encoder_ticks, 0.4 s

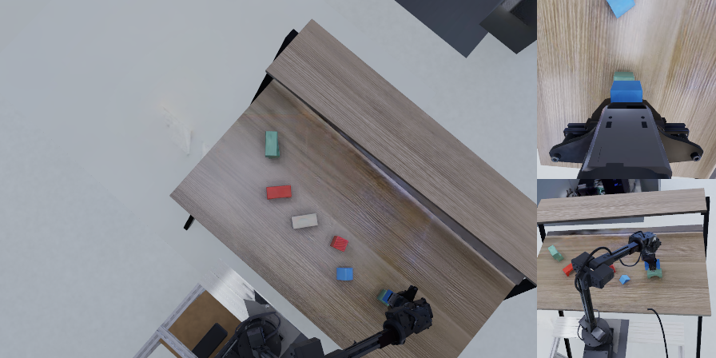R joints -36 16 13 0 62 -130, 275 -189 77, 0 1 -100, 100 9 0, 29. Camera 219 148 1184, 8 7 -99, 63 -78 0
1643,2226,2196,2045,2759,563,29

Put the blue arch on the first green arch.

1632,2259,2221,2040,2704,573,0
